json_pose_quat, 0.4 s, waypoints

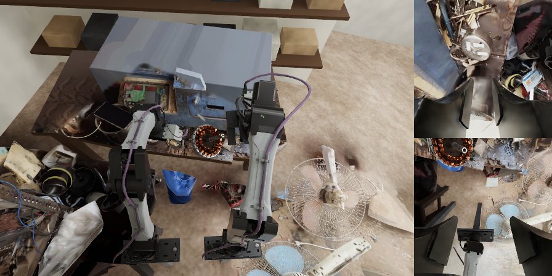R 278 -193 315, 47 2 -88, 2 -100 -1, 87. L 448 168 105, 23 2 -97, -95 20 -23, 30. Camera -112 -42 984, 51 -3 -86, -5 -100 1
{"right": {"position": [0.278, -0.193, 0.315], "rotation": [0.007, -0.970, -0.010, -0.244], "gripper": 0.087}, "left": {"position": [0.448, 0.168, 0.105], "rotation": [0.098, -0.630, 0.768, -0.067], "gripper": 0.030}}

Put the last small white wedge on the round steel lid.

{"left": {"position": [0.447, 0.169, 0.111], "rotation": [0.100, -0.635, 0.763, -0.072], "gripper": 0.029}}
